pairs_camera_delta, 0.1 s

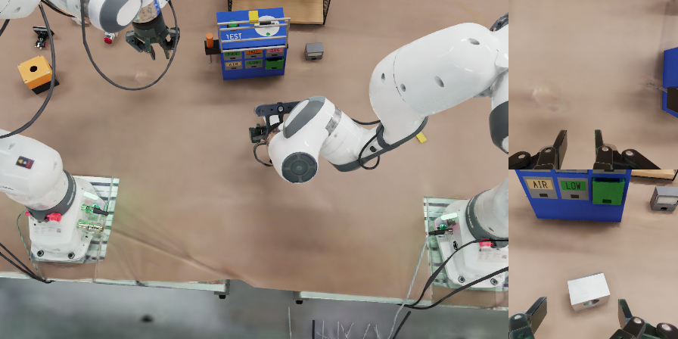R 55 -120 1110, -8 -35 93, 99 -13 3, 77. L -251 -308 1085, 0 33 94, 100 -9 3, 29. Camera 1061, 0 -34 -94

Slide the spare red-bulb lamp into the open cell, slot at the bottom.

R: position x=+14 y=+6 z=-6 rotation rx=+2.6 ry=-6.7 rz=-14.5 grip=+1 | L: position x=+0 y=+0 z=+0 rotation rx=+0.1 ry=+0.0 rz=+0.0 grip=+1
